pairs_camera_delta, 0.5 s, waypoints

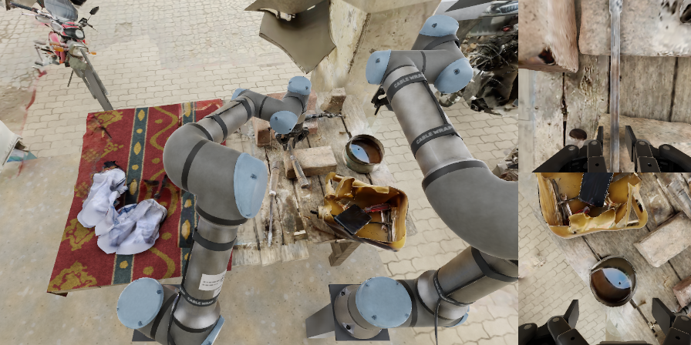R 434 -182 930, -1 55 84, -90 -37 23, 87. L 126 -111 1148, -1 54 84, 98 -14 10, 30. Camera 990, 1 -54 -84

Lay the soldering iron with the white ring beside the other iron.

R: position x=+1 y=+1 z=-1 rotation rx=+0.0 ry=+0.2 rz=+0.3 grip=+1 | L: position x=+0 y=-16 z=-25 rotation rx=+0.2 ry=+0.1 rz=-0.1 grip=+4
